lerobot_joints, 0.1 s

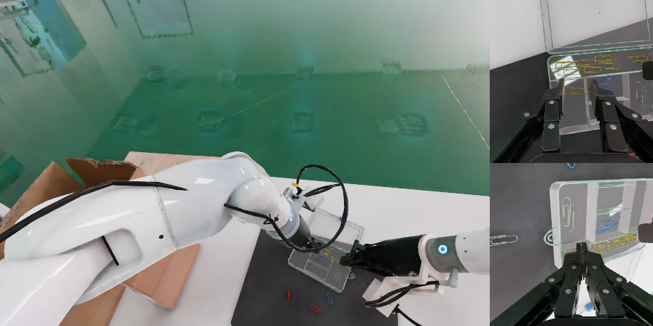R joints 87 -65 -76 35 -76 -59 -78, 486 -93 36, 15 48 -86, 26 82 51, 0. L joints -91 81 78 -58 117 62 -116, 503 5 51, 24 -24 -94, -38 -92 14, 29. Camera 225 20 713, 60 25 -76, 26 -96 -12
{"right_j1.pos": 87.2, "right_j2.pos": -65.2, "right_j3.pos": -75.9, "right_j4.pos": 35.3, "right_j5.pos": -75.7, "right_j6.pos": -59.3, "right_j7.pos": -77.5, "right_grip.pos": 0, "left_j1.pos": -90.6, "left_j2.pos": 81.1, "left_j3.pos": 78.1, "left_j4.pos": -57.9, "left_j5.pos": 116.6, "left_j6.pos": 62.4, "left_j7.pos": -116.0, "left_grip.pos": 30}

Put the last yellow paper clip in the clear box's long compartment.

{"right_j1.pos": 87.2, "right_j2.pos": -65.2, "right_j3.pos": -76.1, "right_j4.pos": 35.3, "right_j5.pos": -75.9, "right_j6.pos": -59.4, "right_j7.pos": -77.5, "right_grip.pos": 0, "left_j1.pos": -90.1, "left_j2.pos": 82.7, "left_j3.pos": 76.2, "left_j4.pos": -50.2, "left_j5.pos": 114.7, "left_j6.pos": 58.8, "left_j7.pos": -113.1, "left_grip.pos": 0}
